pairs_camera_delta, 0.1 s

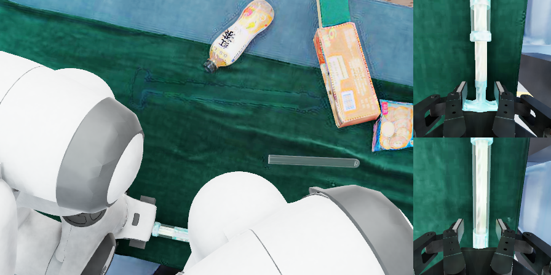R 25 210 1040, 0 23 97, -20 95 -23, 48. L -178 172 1057, 0 24 97, -21 95 -23, 40. Camera 1105, 0 -24 -97

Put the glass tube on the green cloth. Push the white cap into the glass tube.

R: position x=+14 y=-23 z=-36 rotation rx=-0.5 ry=+0.2 rz=-1.1 | L: position x=-3 y=-14 z=-36 rotation rx=-0.3 ry=-0.2 rz=+0.0 grip=+1
